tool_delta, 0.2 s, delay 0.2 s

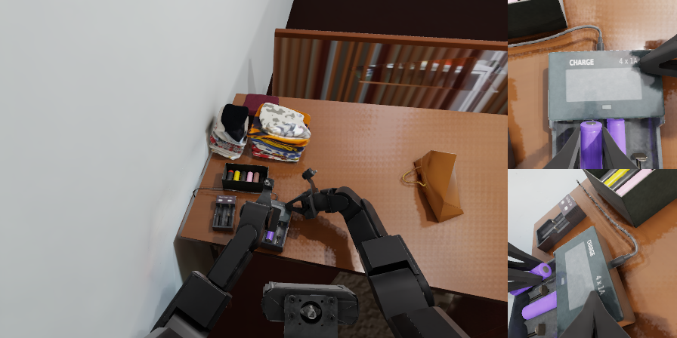R 101 827 527, -87 46 15, 41 54 74, 0. L 25 814 481, 16 87 48, 95 0 -31, 17. Camera 871, -1 77 63, 100 1 0

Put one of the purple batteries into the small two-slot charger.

R476506505500496504500 L530446485508525493483
